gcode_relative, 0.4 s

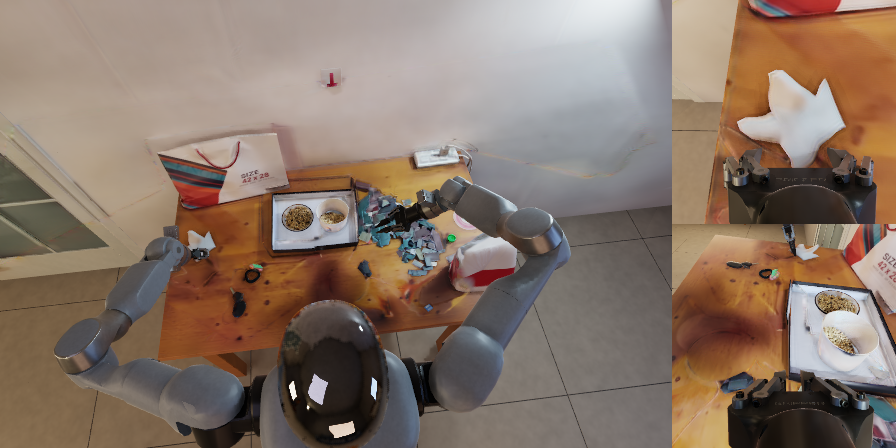R 541 -190 133, 6 75 -66, 100 1 10, 18. L 579 461 13, 41 1 -91, 2 -100 0, 80. Camera -86 -8 1303, 49 -3 -87, -11 -99 -3

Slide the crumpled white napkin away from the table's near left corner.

T1 G91 G1 X0.0 Y0.0 Z0.0 A0.0 B0.0 C0.0 S17.9
T2 G91 G1 X-0.6 Y-0.3 Z1.5 A0.0 B0.0 C0.0 S79.9
